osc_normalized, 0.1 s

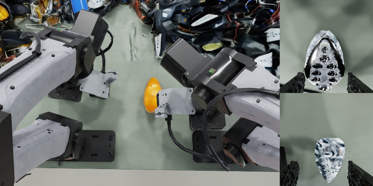R 79 -105 29, -3 -3 -100, 100 5 -3, 55. L 144 214 16, 5 41 -91, -99 10 0, 48. Camera -36 2 704, 22 4 -97, 1 -100 -4

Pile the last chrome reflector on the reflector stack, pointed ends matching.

[0.001, -0.001, -0.019, 0.000, 0.000, 0.000, -0.19, -0.021, 0.068, 0.044, -0.052, -0.013, 0.202, -0.04]
